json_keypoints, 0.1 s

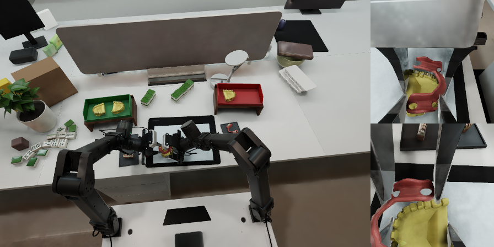R 308 65 25, 4 80 -60, 100 -5 1, 58. L 305 102 67, 2 -83 -56, -100 0 -3, 33. Camera -86 -1 887, 53 -3 -84, -9 -100 -2
{"right": {"points": [302.7, -31.0, 96.7, 269.1, 66.6, 24.2, 347.0, 62.7, 24.8]}, "left": {"points": [303.0, 201.6, 134.7, 278.3, 102.2, 66.6, 331.7, 102.4, 68.0]}}

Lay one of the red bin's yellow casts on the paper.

{"right": {"points": [302.2, -34.4, 90.0, 271.0, 62.8, 17.1, 343.9, 59.0, 17.4]}, "left": {"points": [304.8, 198.2, 130.7, 283.3, 101.1, 59.2, 332.2, 101.6, 60.6]}}
